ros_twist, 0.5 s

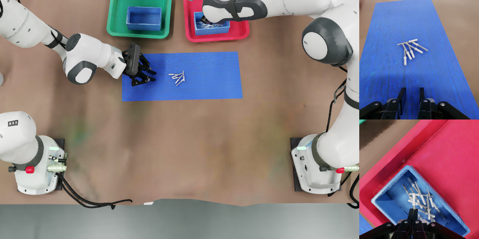R 537 -135 56, -3 1 -100, 80 -60 -3, 2. L 313 104 17, -7 -69 -72, -99 11 0, 24. Camera -158 -23 1257, 23 1 -97, 0 -100 -1

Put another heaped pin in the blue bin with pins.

right_twist: {linear: {x: 0.000, y: -0.001, z: -0.018}, angular: {x: -0.01, y: -0.01, z: 0.00}}
right_gripper: {position: 0.000}
left_twist: {linear: {x: 0.000, y: 0.000, z: 0.000}, angular: {x: 0.00, y: 0.00, z: 0.00}}
left_gripper: {position: 0.024}
